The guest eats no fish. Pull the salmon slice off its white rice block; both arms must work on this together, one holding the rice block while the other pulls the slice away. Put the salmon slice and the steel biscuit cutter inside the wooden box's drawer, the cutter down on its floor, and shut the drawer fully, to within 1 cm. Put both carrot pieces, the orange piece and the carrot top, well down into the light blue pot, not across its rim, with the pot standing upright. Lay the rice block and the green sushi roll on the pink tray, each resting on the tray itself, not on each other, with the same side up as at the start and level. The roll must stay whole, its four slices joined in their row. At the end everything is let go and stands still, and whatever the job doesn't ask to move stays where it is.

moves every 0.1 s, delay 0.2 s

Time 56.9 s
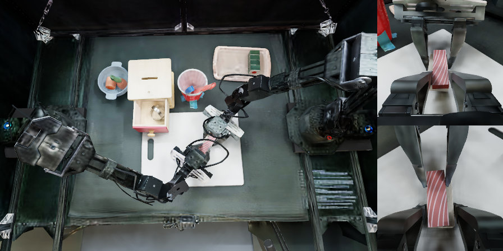C575 R520692285451569447574500433035 L516686280556547568423500564023

L491483489
L487482484
R501502500 L481483475
L478486468
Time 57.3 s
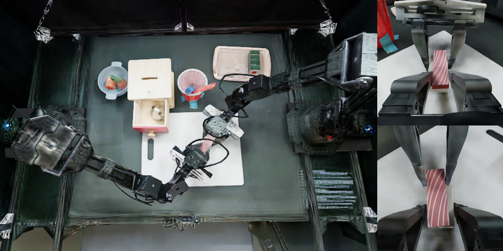C575 R519691285451569447574501433035 L515684279555547569422499563023

L480488472
L483488477
L491490487
L495493493
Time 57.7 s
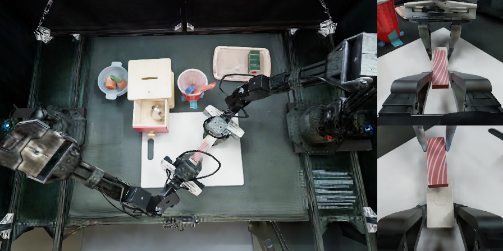C575 R520691285451569447575501433035 L508681271555547568423499563023

L498494496
L498494496
L499495496
L499494496
L499496496
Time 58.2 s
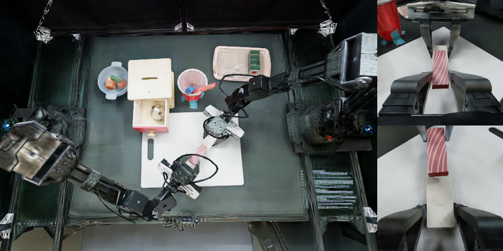C575 R520692285452569447574501433035 L507680269555547569423499563023

L499498497
L499499498
hold
hold
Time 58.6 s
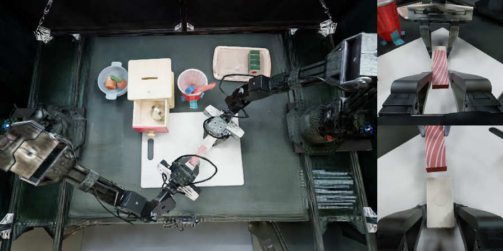C575 R520692285452569447574500433035 L507679268556547568423500564023

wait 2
L494493507
L488486514
R500489500 L479474525
R500478500 L473466534
R505470504501501501490 L469465540498500509490
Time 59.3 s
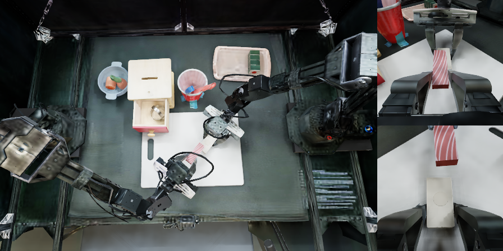C575 R520691285452569447574500433035 L503676271556548568423499564023

R510468508501502501490 L467467543497500518490
R527479520502507500490 L470476538495502527490
R543490530502511498490 L471483532492503532490
R547500544502516497490 L474489528490504535490
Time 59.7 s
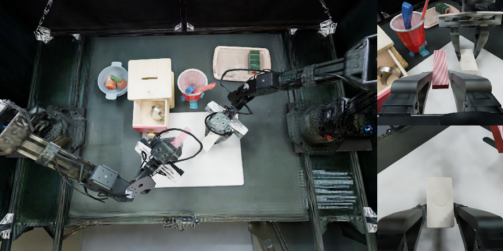C575 R522683287451570448573500431035 L492662282550557565425491566023

R544504554502520497490 L476489524488504534490
R532503564502523498490 L478490522485506533490
R522500569502524498490 L478491521483507533490
R515498570501524499490 L477493522482507532490
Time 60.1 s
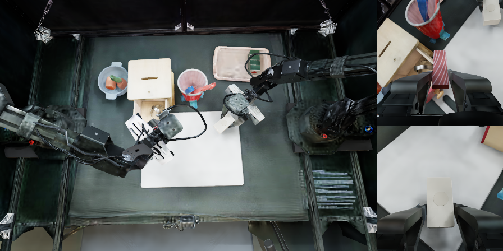C575 R535681303443572460557500418035 L481657292524580554440468574023

R511496572500525500490 L476495522481508531490
R508494575500525501490 L475499523479509528490
R509495575500524501490 L474504523479509527490
R510497575500523502490 L478516520481507522490
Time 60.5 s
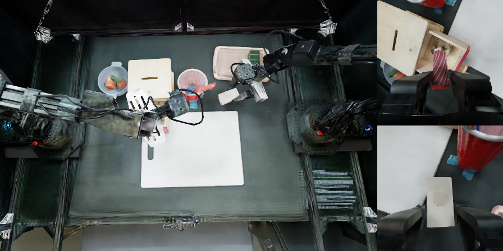C575 R540680328434572480530500405035 L471654300494594534464466587023

R511499574500521502490 L483525516484505518490
R510503568500518503490 L492536508490503510490
R510505560500514503490 L497544503495501506490
R508513541500509502490 L501545500498500503490
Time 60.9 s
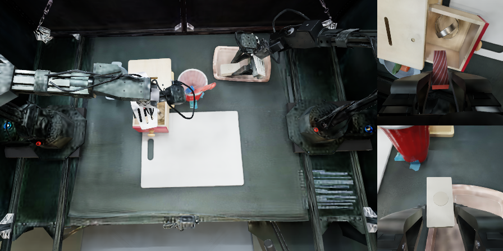C575 R543679354429571497504500400035 L464657307474595515480479596023

R505520525500505501490 L501541499
R502523511 L501536500
R500522506 L500532501
R501518504 L501527501
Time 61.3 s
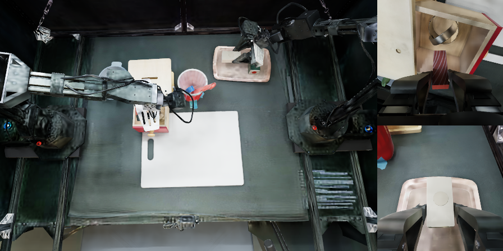C575 R545684367428569504494499400035 L463669307471595513482481596023

R501516502 L500523501
R502509502 L501517501
R502505501 L500512501
R502502500 L500509501
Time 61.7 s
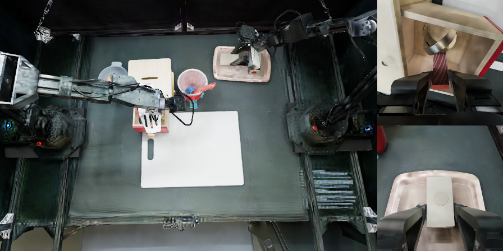C575 R544690368428569505493499400035 L463676307471595513482481597023

R502502500 L500508501
R502501501501501500516 L500508500500499501514
R502501500501501499516 L500508501500499501509
R502501499500500499514 L500506500500499501507
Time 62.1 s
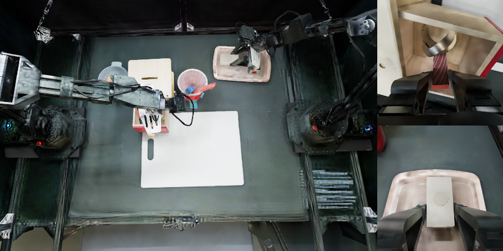C575 R544691368428569505493500400035 L463677307471595513482481597023

R502501498 L500504500
R501500498
hold
hold
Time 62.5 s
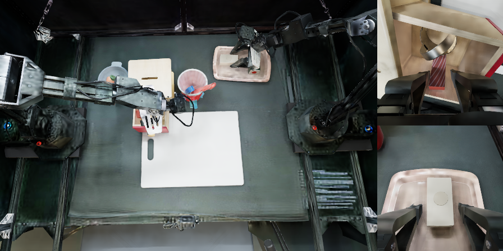C575 R544691368428569505493501400050 L463678307470595513481481596032

hold
hold
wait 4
R500489501 L500489500
R500478501 L500478500
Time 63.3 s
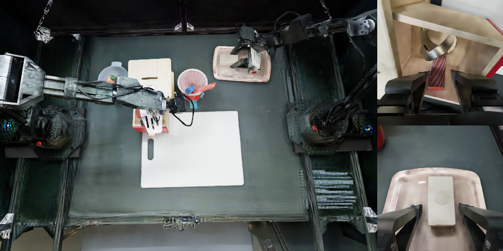C575 R545691368428569505493500400050 L463679307470595513481481596032

R499468501 L502467500
R499463502 L505460500
R506467496 L505457500
R513472489 L504457500
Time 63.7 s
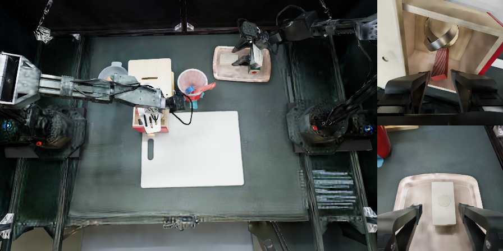C575 R545684367429570504492498400050 L462673307468594512480481596032

R528482472 L505459499
R539489459 L505461497
R540492458 L506477486498509498515
R536493460 L508493476498517498515
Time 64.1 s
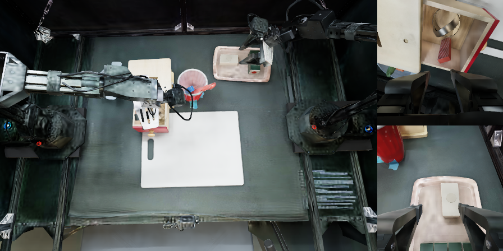C575 R552675361428569505493500400050 L462661307468594512480481596032

R526494470 L509503470496532498509
R519497477 L509506469495543499500
R510500487 L507508473497549501500
R504502494 L507507476498551502500
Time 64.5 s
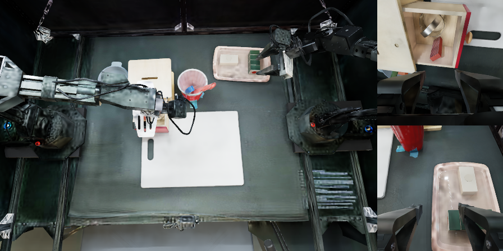C575 R564671349428569506493501400050 L464660301471594516504485599046

R501503498 L506507478499552503500
R500503499 L505507479500551504500
R500503499 L506508479501551506500
R500503500 L506509479502551507500
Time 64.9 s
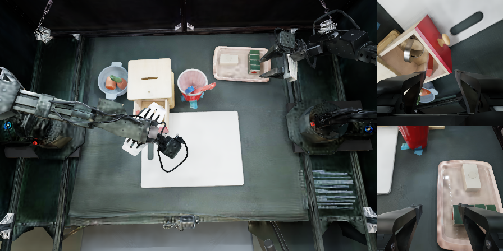C575 R566670347428569506493502400050 L467664293480594528562490578046

R500503500 L506515480504550508500
R500502500 L506520481505548509500
L505531487504533507500
L504540495503517504500
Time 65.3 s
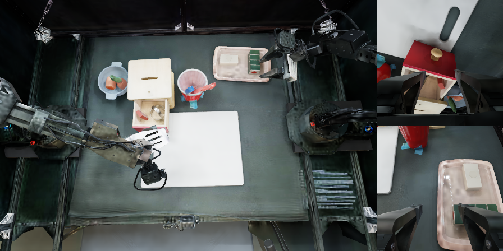C575 R566671347428569505493501400050 L469669286491592539596497527046

L503535501501507502500
L502527504500504501500
L501514503
L501506502
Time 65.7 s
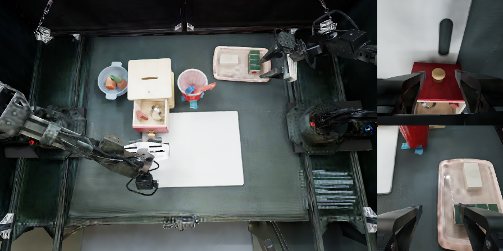C575 R566671347428569505493500400050 L470681284496591542600502506046

hold
hold
hold
hold
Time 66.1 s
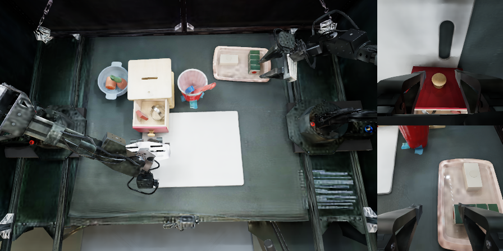C575 R566671347428569505493500400050 L470683285496591542600502505046

L501500511
L501500522
L501499532
L501497536
L502496537
L502496538
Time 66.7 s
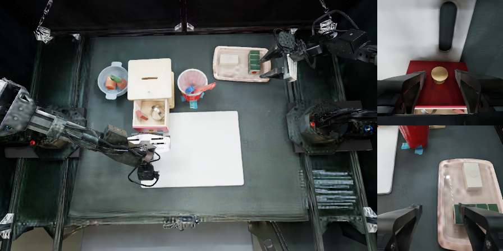C575 R566671347428569505493500400050 L470684292495590542600503505046

L502496539
L501496538
L502496537
L501496536
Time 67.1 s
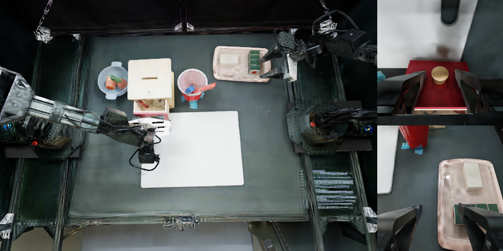C575 R566671347428569505493500400050 L470684305495591542600503505046

L501496529
L501496523
L501497513
L500497506
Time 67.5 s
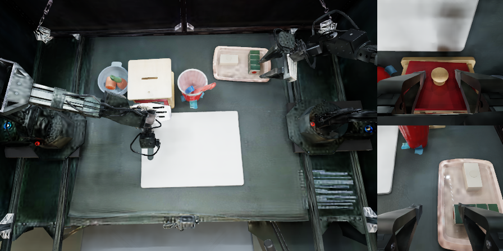C575 R566671347428569505493500400050 L470684316495591542600503505046

L500496504
L500496504
L500493494
L500489483
L501488476
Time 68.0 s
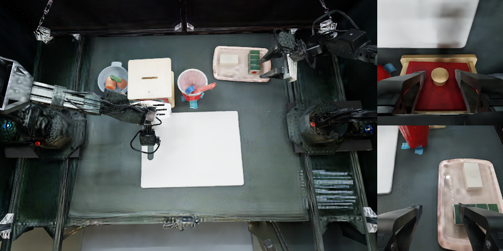C575 R566671347428569505493500400050 L470684317496591542600503505046

L503488473
L497486475
L489482477
L475480484
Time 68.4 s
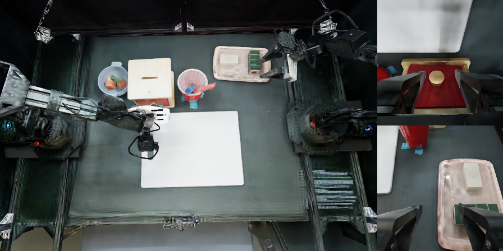C575 R566671347428569505493500400050 L469681312495590543600504505046

L464479491
L468483497
L475488499
L486495498
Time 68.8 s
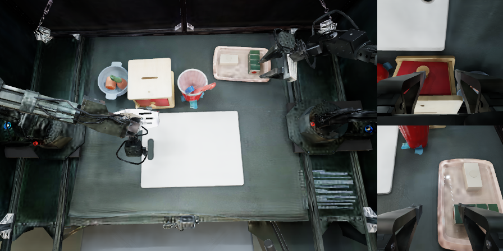C575 R566671347428569505493500400050 L461674308496590542600502505046

L494498496
L498500495
L498501496
L499501496
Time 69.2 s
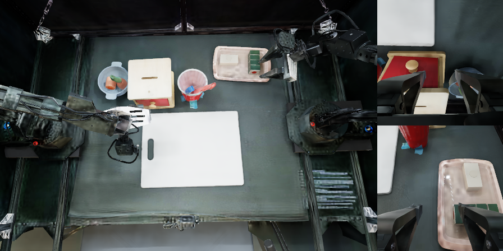C575 R566671347428569505493500400050 L456672308496590542600501506046

L499501496
L500501497
L500500498
hold
hold
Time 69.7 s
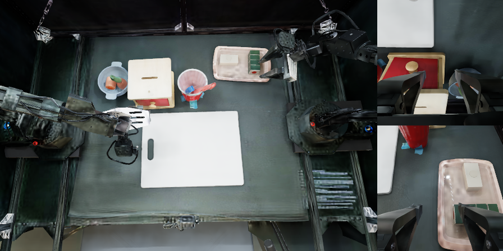C575 R566671347428569505493500400050 L456672307496591542600502505046

hold
hold
hold
hold
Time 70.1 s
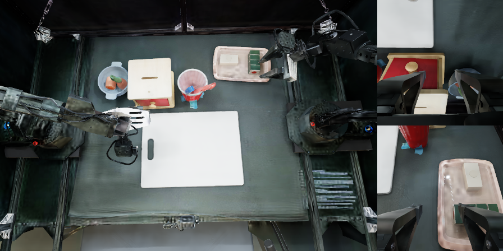C575 R566671347428569505493500400050 L456672307496591542600502505046

hold
hold
hold
hold
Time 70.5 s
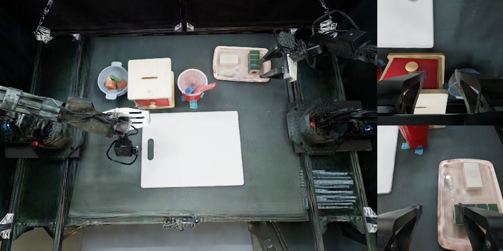C575 R566671347428569505493500400050 L456672307496591542600502505046

hold
hold
hold
hold
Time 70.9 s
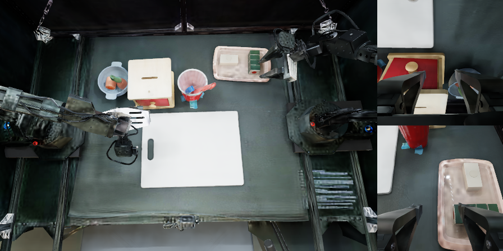C575 R566671347428569505493500400050 L456672307496591542600502505046

done
